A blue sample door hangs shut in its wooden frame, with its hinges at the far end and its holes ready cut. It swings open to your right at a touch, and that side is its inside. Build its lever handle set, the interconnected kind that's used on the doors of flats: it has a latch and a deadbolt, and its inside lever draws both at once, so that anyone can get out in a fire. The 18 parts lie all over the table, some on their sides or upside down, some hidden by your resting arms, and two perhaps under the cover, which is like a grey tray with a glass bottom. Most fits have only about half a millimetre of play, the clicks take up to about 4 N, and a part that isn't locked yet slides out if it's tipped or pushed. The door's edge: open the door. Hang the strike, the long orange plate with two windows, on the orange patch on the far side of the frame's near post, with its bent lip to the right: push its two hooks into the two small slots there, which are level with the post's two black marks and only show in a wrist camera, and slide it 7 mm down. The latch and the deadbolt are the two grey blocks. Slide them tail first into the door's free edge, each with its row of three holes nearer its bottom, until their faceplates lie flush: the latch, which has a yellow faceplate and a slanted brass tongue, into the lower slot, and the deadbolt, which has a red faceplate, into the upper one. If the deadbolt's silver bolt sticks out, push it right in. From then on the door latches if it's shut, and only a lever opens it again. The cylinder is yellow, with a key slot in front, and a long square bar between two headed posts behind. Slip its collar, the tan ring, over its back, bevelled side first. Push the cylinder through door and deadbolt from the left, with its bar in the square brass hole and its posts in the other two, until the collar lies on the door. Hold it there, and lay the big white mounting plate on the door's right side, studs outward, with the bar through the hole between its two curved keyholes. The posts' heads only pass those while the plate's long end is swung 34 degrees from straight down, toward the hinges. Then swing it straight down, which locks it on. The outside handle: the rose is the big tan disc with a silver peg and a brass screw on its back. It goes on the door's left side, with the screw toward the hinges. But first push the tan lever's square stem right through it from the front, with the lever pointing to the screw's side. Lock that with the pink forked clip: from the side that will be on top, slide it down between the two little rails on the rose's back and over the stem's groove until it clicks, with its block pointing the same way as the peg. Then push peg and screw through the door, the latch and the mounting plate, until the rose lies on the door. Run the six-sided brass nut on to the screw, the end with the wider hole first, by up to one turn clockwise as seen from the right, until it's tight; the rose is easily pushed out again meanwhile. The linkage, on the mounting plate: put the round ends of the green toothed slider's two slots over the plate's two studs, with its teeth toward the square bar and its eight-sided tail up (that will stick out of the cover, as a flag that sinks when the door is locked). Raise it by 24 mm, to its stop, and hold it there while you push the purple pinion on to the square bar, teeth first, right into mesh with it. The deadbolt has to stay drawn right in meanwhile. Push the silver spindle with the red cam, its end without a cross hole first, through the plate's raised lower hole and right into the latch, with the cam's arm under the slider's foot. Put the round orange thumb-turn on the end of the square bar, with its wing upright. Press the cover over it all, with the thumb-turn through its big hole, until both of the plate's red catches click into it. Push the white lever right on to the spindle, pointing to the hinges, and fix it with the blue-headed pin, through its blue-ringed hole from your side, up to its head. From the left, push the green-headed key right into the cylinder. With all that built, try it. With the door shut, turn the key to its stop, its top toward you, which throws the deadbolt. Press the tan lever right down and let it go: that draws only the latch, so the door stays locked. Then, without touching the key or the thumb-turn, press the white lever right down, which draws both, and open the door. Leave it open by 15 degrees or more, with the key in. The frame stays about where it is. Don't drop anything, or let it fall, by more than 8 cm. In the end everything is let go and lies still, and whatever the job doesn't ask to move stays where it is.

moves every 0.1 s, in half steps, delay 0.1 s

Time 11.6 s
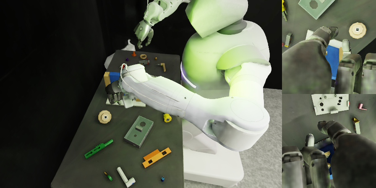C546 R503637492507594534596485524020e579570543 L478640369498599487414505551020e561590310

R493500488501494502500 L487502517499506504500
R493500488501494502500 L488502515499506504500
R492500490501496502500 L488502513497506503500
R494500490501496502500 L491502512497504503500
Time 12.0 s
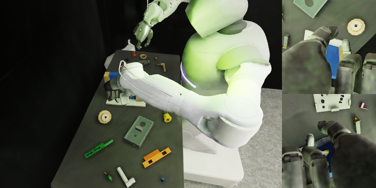C546 R502637490504594535595486528020e577569542 L475641372494599486416503554020e559589312

R494498492501496502500 L491502512499504504500
R496500493e496486493 L491502510499504504500
R497500495501498502500e496488493 L494502507
R497498495 L496502507499504502500
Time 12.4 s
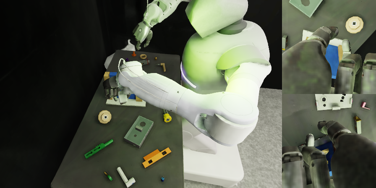C546 R501637488501593536595487530020e576567540 L473641374491598485417501556020e557589313

R495500495501496502500 L496502507
R496500493 L494500507
R498500493 L494500507499502502500
R497500495 L496502507
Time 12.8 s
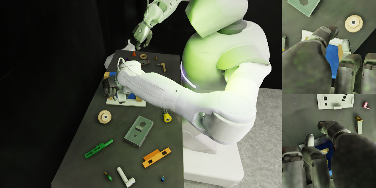C546 R500637487499593537594488532020e575567540 L472641375490598484418501557020e556589314

R497500495500498500500 L496502507498504501500
R497500495 L494502507e494488507
R497500495501496502500 L496500507
R497500495 L494498507499502502500
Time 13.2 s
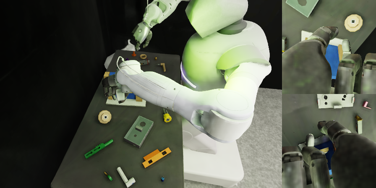C546 R500637486499593537594488533020e574566539 L471641377489598483419501559020e554588315

R497500495 L494500507
R497500495 L496500507499502502500
R498500493500498500500 L496502507499504502500
R497500495 L494502507
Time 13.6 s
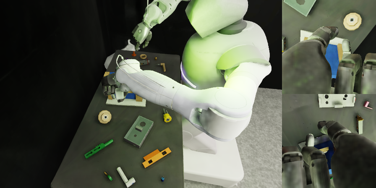C546 R499637485498593537593489534020e574566539 L470641378488598483420500560020e554587316

L497502503
hold
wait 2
R497500503508498500500 L503496497493502502500
R496500507515496500500 L504490491487504503500
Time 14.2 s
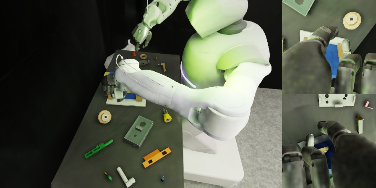C546 R499637485497593537593489535020e573565538 L469641378487598483421500561020e553587317

R497500512519496497500 L506484485481508503500
R496500514524496496500 L507482483476508504500
R497500510515498498500 L503486490485504502500
R497500510516498496500 L505486489485506502500
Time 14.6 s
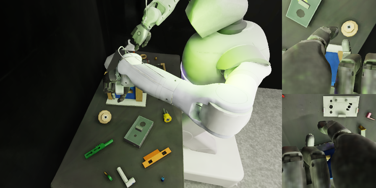C546 R498637487497587550592483535020e569562534 L470638375483594470424507564020e553585317

R496500514522496495500e483466464 L507484483479508503500
R497500512519496497500e484466465 L506484487481506503500
R495498511519498497500 L504486486481506501500e501464511
R497500512519498497500 L504486485481506501500e501458511
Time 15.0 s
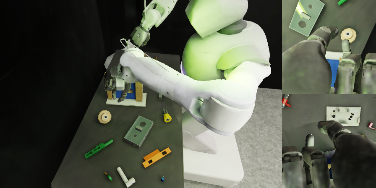C546 R497637490498579562590475534020e566556528 L472635372480588458427515566020e553581318

R497500512519496497500 L503482488482506504500
R498500508513498497500e492476469 L504488493487504503500
R498500508511498497500e494474467 L504490493487504501500
R496498507513498499500 L503490490487506503500e505462514
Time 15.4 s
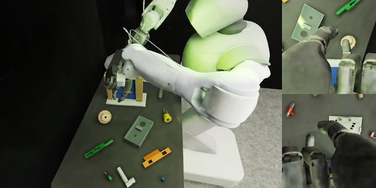C546 R496637492499571571589469533020e563553522 L472633369477583449429522567020e554575319

R498500508513498499500 L503490490487504503500e507454514
R498500508513498497500 L502486492489504503500
R498500508511498497500e494478467 L504490493489504501500
R498500506506498500500e498478470 L502494494494502500500
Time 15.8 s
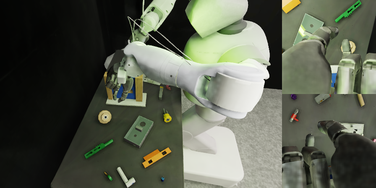C546 R496637493498564577588465531020e562550518 L473631367474577442431527567020e554569322

R499498504506498500500 L501496496494502500500e506466518
R499500504509500498500 L502494494491502502500e507458520
R499500504509500498500 L501490496493502502500
R499500504506500500500 L503494497494502500500
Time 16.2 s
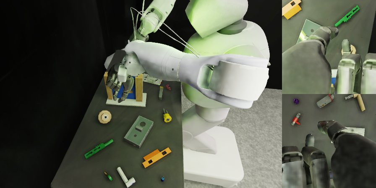C546 R495637494498560580588462530020e561547513 L474630366473574438431530566020e555563324

R498500506506498500500e498486475 L503494497494504500500
R498500506506498500500e499482471 L501494496494502500500e505476514
R499500504506500500500 L501496496494502500500e504474516
R499500504504500499500 L501494496493502502500
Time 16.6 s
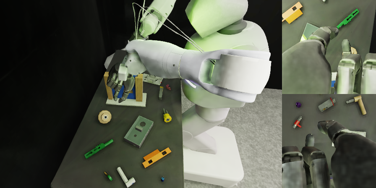C546 R495637495497556583587461529020e560545509 L474629365472571436433533566020e556561326

R501500504507500498500 L501496496493502502500
R499500504507500498500 L501494496494502500500
R499500504506498500500 L501494496494502500500
R499500504506498500500e499488473 L502494494493502502500
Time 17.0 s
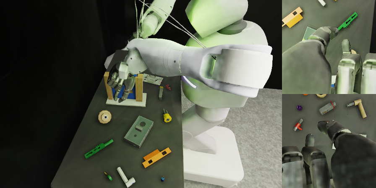C546 R495637496498553585587459528020e559545507 L474628364470568433433535566020e556559327

R501500504507500498500e498486468 L502496494494502500500e507478514
Le505480514
L499496502
hold
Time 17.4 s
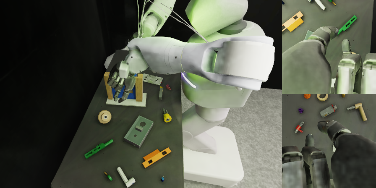C546 R495637496497549587586457527020e559543502 L475627363469565431434538565020e557556329

hold
L499502512504502499538
L498506522507504498538
L497508526507504498520
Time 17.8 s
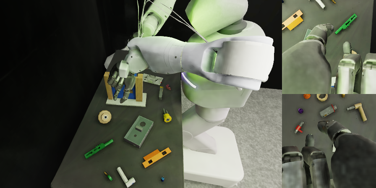C546 R495637496498549587586457527020e559543502 L475627365469567432435537566045e556556329

L499508527507504498500
L499508529507504498500
L497508528507504498500
L497508526507504498500
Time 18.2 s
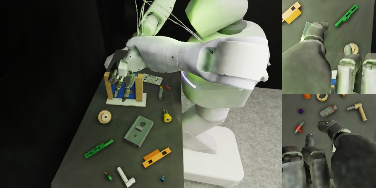C546 R495637496498549587586457527020e559543502 L474629371468571437438535570056e554557330

L499508527507504496500
L499508529507504496500
L499508529507504498500e492494516
L498508524507504498500e494492515
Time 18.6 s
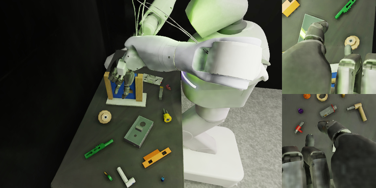C546 R495637496498549587586457527020e559543502 L474631376468575441441532574056e552557332

L498506524507504498500
L499508527507502496500
L499508527507504496500
L499508527507504498500
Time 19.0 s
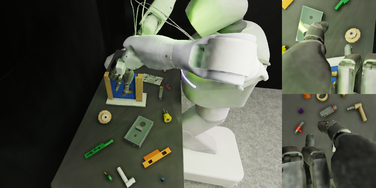C546 R495637496498549587586457527020e559543502 L473632382469578446443530577056e551557334

L499508527507504498500
L497508528507504498500
L497508528507504496500e493492519
L499508527507504496500e495490519
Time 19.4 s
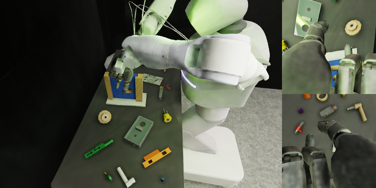C546 R495637496498549587586457527020e559543502 L473634388469582451446527580056e548558336

L498506524507504498500
L497508526507504498500
L499508529507504498500
L499508529507504498500
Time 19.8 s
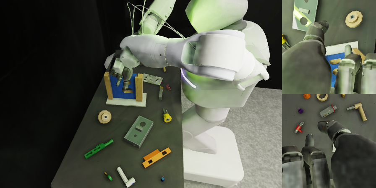C546 R495637496498549587586457527020e559543502 L473635393469585456449524583056e547557339

L499508527507504496500
L499508527507504496500e493496519
L499508529507504498500e492494521
L497506526507502498500
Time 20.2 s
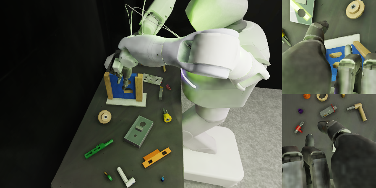C546 R495637496498549587586457527020e559543502 L473637399470588462452521585056e545558342

L498508524507502498500
L499508527507504498500
L499508529507504496500
L499508527507504496500
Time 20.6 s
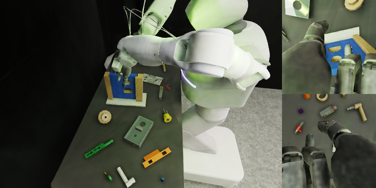C546 R495637496498549587586457527020e559543502 L472638404471590467454517587056e543559344

L499508527507504498500
L499508529509504498500e493498519
L499508529509504496500e492498521
L498506524507504498500
